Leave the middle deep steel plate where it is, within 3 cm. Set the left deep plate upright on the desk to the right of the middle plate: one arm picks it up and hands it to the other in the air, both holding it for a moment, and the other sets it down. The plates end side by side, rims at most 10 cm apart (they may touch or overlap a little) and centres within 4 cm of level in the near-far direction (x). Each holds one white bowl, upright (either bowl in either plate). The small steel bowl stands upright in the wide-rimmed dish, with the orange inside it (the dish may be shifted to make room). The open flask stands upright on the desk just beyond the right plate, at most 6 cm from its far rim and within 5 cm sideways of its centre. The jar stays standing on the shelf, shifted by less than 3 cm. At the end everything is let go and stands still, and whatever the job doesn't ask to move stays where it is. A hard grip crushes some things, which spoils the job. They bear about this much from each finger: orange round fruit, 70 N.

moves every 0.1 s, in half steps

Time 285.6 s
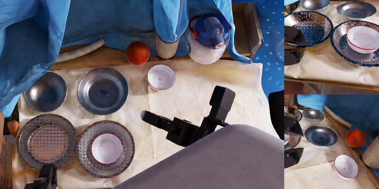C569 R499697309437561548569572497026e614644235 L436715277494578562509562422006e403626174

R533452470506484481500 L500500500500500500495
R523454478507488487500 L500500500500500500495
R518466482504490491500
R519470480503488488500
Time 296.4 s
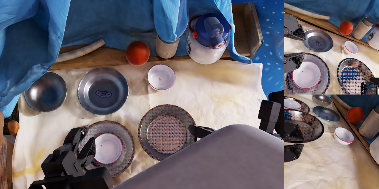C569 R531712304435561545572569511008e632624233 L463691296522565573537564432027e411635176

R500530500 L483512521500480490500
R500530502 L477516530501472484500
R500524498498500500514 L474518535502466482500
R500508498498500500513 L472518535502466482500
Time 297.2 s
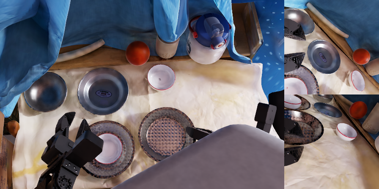C569 R531717305435561545572569511019e630627232 L453698309503560580576551459027e433650177

L474518535502466480500
L474516535502466480500
L472516535500466482500
L474516535500468482500
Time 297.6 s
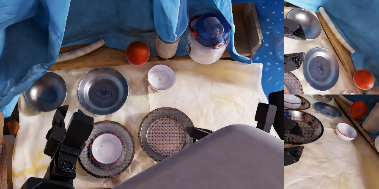C569 R531717305435561545572569511019e630627232 L448701316492560580589540479027e447655182

L485510523503480488500
L486510517502484492500
L486512517500482490500e507508526
L488508518500482490500e500506529
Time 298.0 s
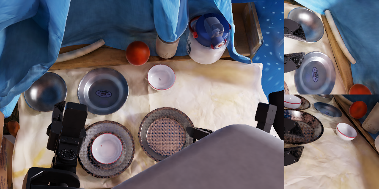C569 R531717305435561545572569511019e630627232 L445703319486560579594533492027e452657187

L486504517501488494500
L494504509501494496500
L494504507498494498500
L494504509499492496500e488502516
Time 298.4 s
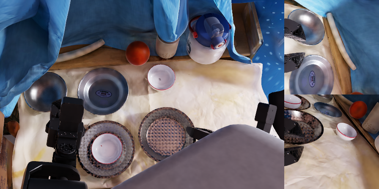C569 R531717305435561545572569511019e630627232 L444704321483561578595530498027e453658190

L495504511501492494500e482502515
L492504508500494498500
L494504507500492498500
L494504507501492496500
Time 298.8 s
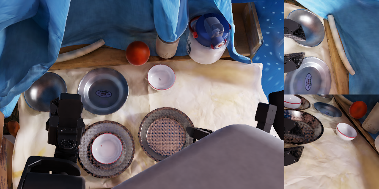C569 R531717305435561545572569511019e630627232 L443704323480561577596528503027e452659192

L499504504e486500507
Le479498504
hold
hold
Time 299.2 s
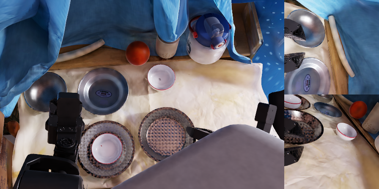C569 R531717305435561545572569511019e630627232 L442705323479561577596527505027e451658193

hold
hold
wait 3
R512488490
R525476481
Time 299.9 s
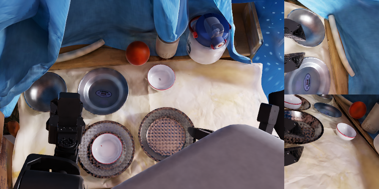C569 R533715304435561545572569511019e632625233 L442705323480561577596527504027e451658193

R521468505504498491500
R514464532506494481500
R493468560509494479500
R477480575511494480500
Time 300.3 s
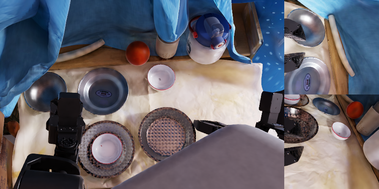C569 R536711308441567545579559514019e634621237 L442705323480561577596527504027e451658193

R469486575511494480500
R469486577511494480505
R469486577510496482506e458550540
R471486578510496482500e454548541
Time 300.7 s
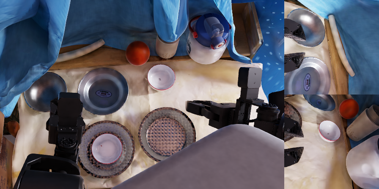C569 R530710324452574547588543521023e627631246 L442705323480561577596527504027e451658193

R472488572510496482500
R474486564509496486500
R477490548506496489500
R483492539505498489500
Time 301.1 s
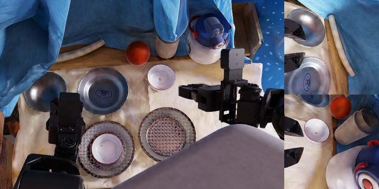C569 R527709335459577549591532525024e620636254 L442705323480561577596527504027e451658193

R485494532504498491500
R488494518
R493498513503498497500
R493500513
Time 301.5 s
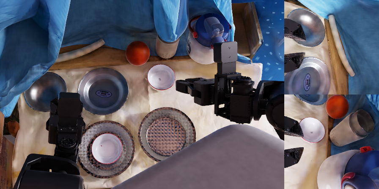C569 R525708339461577550592528527024e617638257 L442705323480561577596527504027e451658193

R490496516503500497500
R493496515
R492498510501498496500
R495498511
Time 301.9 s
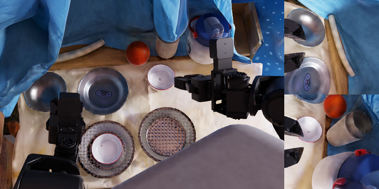C569 R524708341463578551593526528024e615639259 L442705323480561577596527504027e451658193

R492496510502498498500
R494498509
R493500503
R495498503
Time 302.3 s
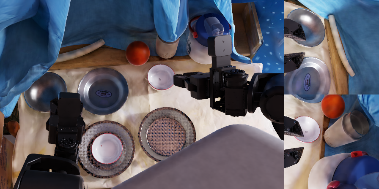C569 R524708343463578551593525528024e614639260 L442705323480561577596527504027e451658193

R496500501
hold
R496498499
R496498499
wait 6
R494512509
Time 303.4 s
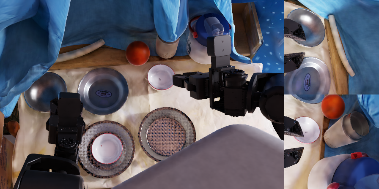C569 R523708343463578551593525529024e613639261 L442705323480561577596527504027e451658193

R490524516
R487538524
R486544528498500498500
R487538524
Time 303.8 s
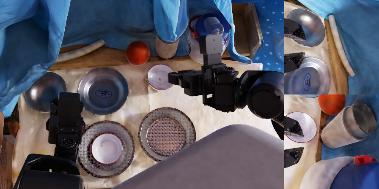C569 R521714347464578551593524529024e608642263 L442705323480561577596527504027e451658193

R488526518
R496514507500500500475
R500506502500502500475
R502502500498502500483
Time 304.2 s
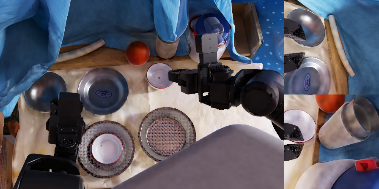C569 R519717350464578551593524528004e605643265 L442705323480561577596527504027e451658193

R500504498
R502504498
R502504498
R503490497
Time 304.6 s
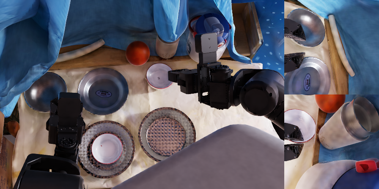C569 R519717349464578551593524528004e605643265 L442705323480561577596527504027e451658193

R503478497
R502456498
R502444500
R500448502
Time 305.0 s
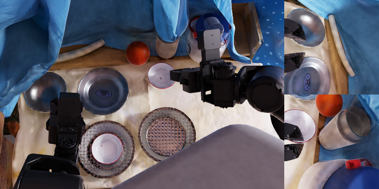C569 R520710348465579550593524528004e607641265 L442705323480561577596527504027e451658193

R496452507
R501474506
R499488506e497504495
R499494504e495506495
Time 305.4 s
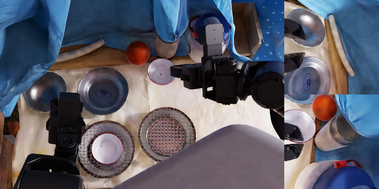C569 R520706348465579550593524528004e608641265 L442705323480561577596527504027e451658193

R498496502
hold
R500496502
hold
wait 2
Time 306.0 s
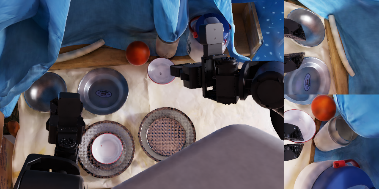C569 R520706349464579551593524528004e608641264 L442705323480561577596527504027e451658193

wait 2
R501498478500498500496
R503498458
R506500436500496498496
R508500428500494498496
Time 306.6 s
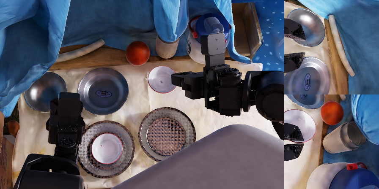C569 R520705340464578550592524530004e612641260 L442705323480561577596527504027e451658193

R506500426
R510500426499496496496
R508500424499496496496
R506498424500496498496e521496451
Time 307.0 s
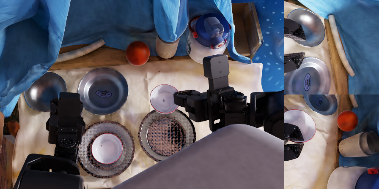C569 R522704325464579550592522533004e618639253 L442705323480561577596527504027e451658193

R503502447e512500462
R505502448498498498496
R507498440500496498496
R506500428
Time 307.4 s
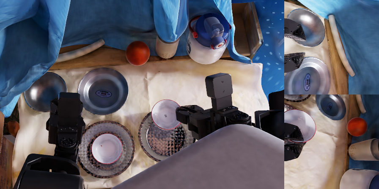C569 R522703316464579549592521534004e621637246 L442705323480561577596527504027e451658193

R503504447
R502520464498498498496
R504532474
R502536472
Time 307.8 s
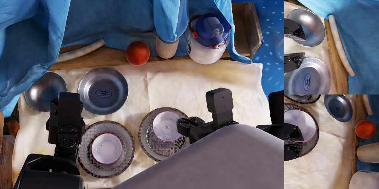C569 R523706308464579549591520536004e623636242 L442705323480561577596527504027e451658193

R502530474498498500496
R500520482
R500518490e493508486
R499518496e493510486
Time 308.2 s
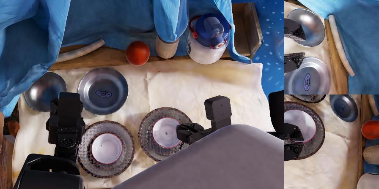C569 R523711305463580548591520536004e622637239 L442705323480561577596527504027e451658193

R500516498
R502514498
R500514498
R499514496
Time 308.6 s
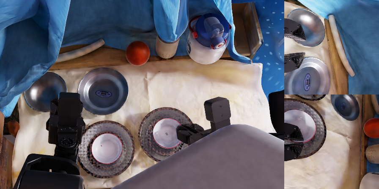C569 R524713305463580548591520536004e622637238 L442705323480561577596527504027e451658193

R499512496
R498508498
R498506498500500500518
R498504498500500500518
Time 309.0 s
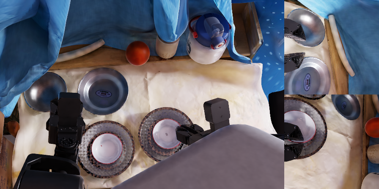C569 R523714305464580548591520536010e621638238 L442705323480561577596527504027e451658193

R498502498500500500515
R498502498498498500507
R499502496
R500502500
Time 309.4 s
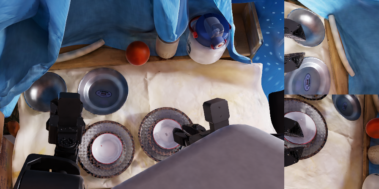C569 R523714305463580548591520537021e621638238 L442705323480561577596527504027e451658193

hold
hold
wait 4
R505478495 L495508511
R508458492 L492518525
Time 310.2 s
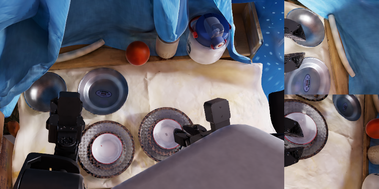C569 R524712304463580547591520537021e623636239 L442706325480561577596527504027e450659194

R516440500 L493522531
R524434503 L493522533e473500531
R529430508 L493522533e467498530
R533434516e534458505 L488516526
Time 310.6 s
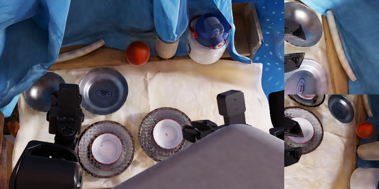C569 R528699304463580547591520537021e629629241 L440710331479561577596527505027e446659200

R538438523e533452509 L496514518
R541440527 L499512514
R525464518 L502508509e478496507
R519470514 L505502503502502498473e475496503
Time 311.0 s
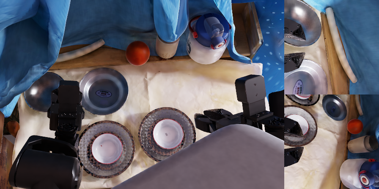C569 R534690308463580547591520537021e634620244 L440712333480560577596526505023e444658203

R522464511 L500500502502502502473
R517472514 L502502498500500500482
R507490506
hold
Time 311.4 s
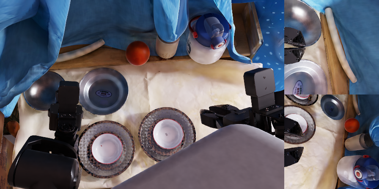C569 R537686310463580547591520537021e637615245 L439712334480560577596527504002e443658203

hold
L503490497
L506478493
L508468493e484496497
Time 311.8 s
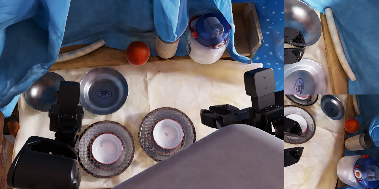C569 R537686310463580547591520537021e637615245 L441710332480561577596526504002e443658202

L506468493e480496498
L505472497
L504474499
L504482499
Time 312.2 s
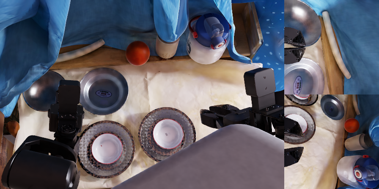C569 R537686310463580547591520537021e637615245 L442706331480561577596526504002e441658202

L502486498
L501488496
L500486498e485496501
L500486498e483496502
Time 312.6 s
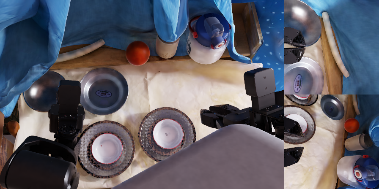C569 R537685310463580547591520537021e637615245 L443704330480561577596526505002e440657201

L500486500
L502488500
L500492502
L500494502
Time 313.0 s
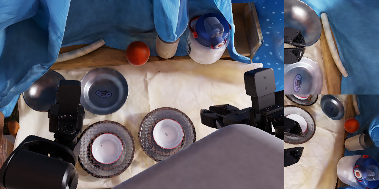C569 R537685310463580547591520537021e637615245 L443702330480560577596526504002e439657201

L498496502
L500496502
L500496502
L498496502
L500496502
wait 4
L518500504498502500499
L536500506498504500499
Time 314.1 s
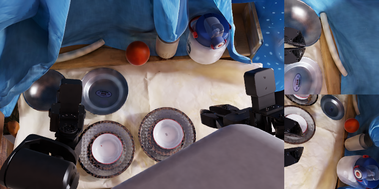C569 R537685310463580547591520537021e637615245 L445702330481561577596526504002e440657202

L560498507498506498499
L571500505497508497499
L562500507497508497499
L559498509497506497499
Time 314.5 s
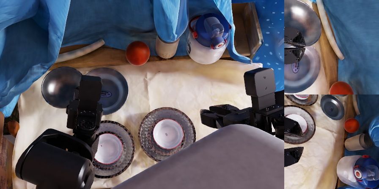C569 R537685310463580547591520537021e637615245 L457701332485563577597525498002e444658206

L566500508497506497499
L572498508497508495499e508500528
L570500507497508497499e506498530
L563502510498508500499
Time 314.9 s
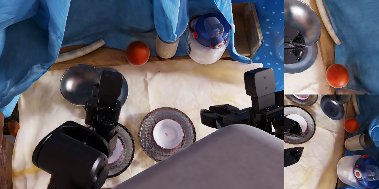C569 R537685310463580547591520537021e637615245 L471701333490564576597522493002e446658211

L566504506497506497499
L542504503
L526514504498502498499e493498513
L518526502e481496510
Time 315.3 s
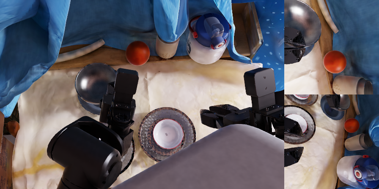C569 R537685310463580547591520537021e637615245 L479702335493565576598520491002e449658214

L513532499498504502499
L515526499
L510520500
L506516499
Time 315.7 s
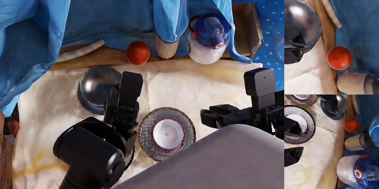C569 R537685310463580547591520537021e637615245 L481706335494566575597520489002e447658215

L502516498e484496507
L500518498e480496508
L494518499
L498518500
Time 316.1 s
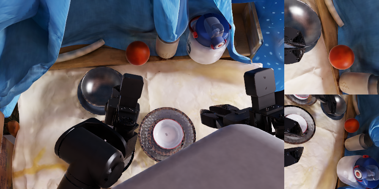C569 R537685310463580547591520537021e637615245 L482709335494565575597520489002e445658216

L500512498
L498506498500500502521
L498504500500500500521e489498506
L498504500500500500517e489496506
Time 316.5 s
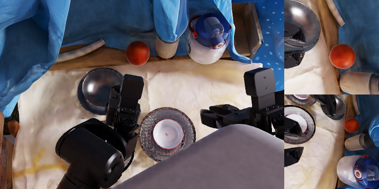C569 R537685310463580547591520537021e637615245 L482710335495565576597520490018e445657217

L496504499498500502507
L500504498
hold
hold
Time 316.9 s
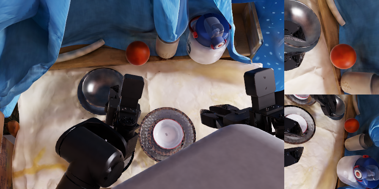C569 R537685310463580547591520537021e637615245 L482710335494566575597521489022e444657217

hold
hold
hold
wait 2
L499482494
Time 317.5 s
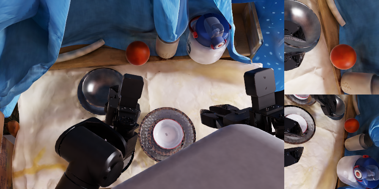C569 R537685310463580547591520537021e637615245 L482710334494566575597521489022e444657217

L501464488
L516432501508498493520
L528416510511494486520
L547422531515490477540
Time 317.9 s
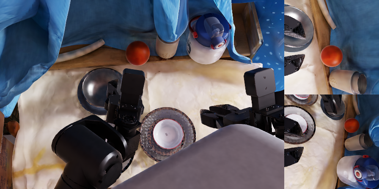C569 R537685310463580547591520537021e637615245 L485697335496563578599515493041e446658217

L553438546517488471539e523500517
L544460540513490476540e510498521
L530470531511492486531
L522486513506496493519
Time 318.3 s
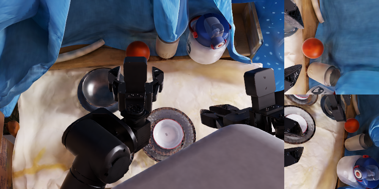C569 R537685310463580547591520537021e637615245 L492689343499556583600501501086e450658220

L512496503500500498510
Le493498505
hold
hold
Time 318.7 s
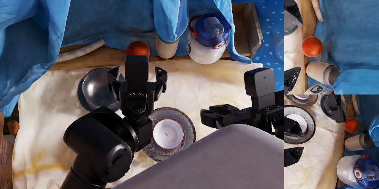C569 R537685310463580547591520537021e637615245 L493688343499556583600501501092e450658220

hold
hold
hold
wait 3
L499510516
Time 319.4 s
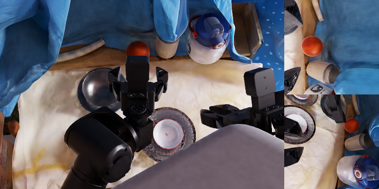C569 R537685310463580547591520537021e637615245 L493689343499556583600500501092e450657221

L499520531
L498530549
L499536559e488484553
L496534554e484480554
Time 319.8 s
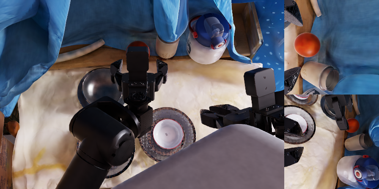C569 R537685310463580547591520537021e637615245 L494694351500556583600499501092e450656227

L493530550
L498524536
L500518529
L500508516500500500468e489490520
